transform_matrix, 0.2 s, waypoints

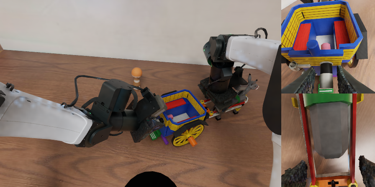R 430 -232 84, 9 -20 -97, -90 -44 1, 69. L 313 -30 111, 43 -75 -50, -89 -45 -9, 28. Camera -25 2 567, 70 4 -71, 9 -100 3
right matrix: 0.436 -0.895 0.090 0.430 -0.872 -0.445 -0.204 -0.232 0.223 0.011 -0.975 0.084; gripper: 0.069
left matrix: 0.159 -0.889 0.430 0.313 -0.486 -0.450 -0.749 -0.030 0.859 -0.089 -0.504 0.111; gripper: 0.028

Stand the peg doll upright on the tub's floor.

right gripper: 0.068
left matrix: 0.160 -0.888 0.431 0.312 -0.486 -0.451 -0.749 -0.025 0.859 -0.090 -0.504 0.113; gripper: 0.029
